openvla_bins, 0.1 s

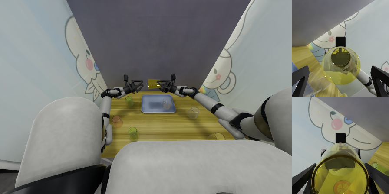R 87 -99 631, -93 -36 7, 1 16 99, 65. L -30 -96 634, 91 -40 6, -1 -17 -99, 89. Base. Camera 626, -2 -70 -72

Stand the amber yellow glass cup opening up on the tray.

128 128 128 128 128 128 72 135 124 127 129 127 128 255 128 128 128
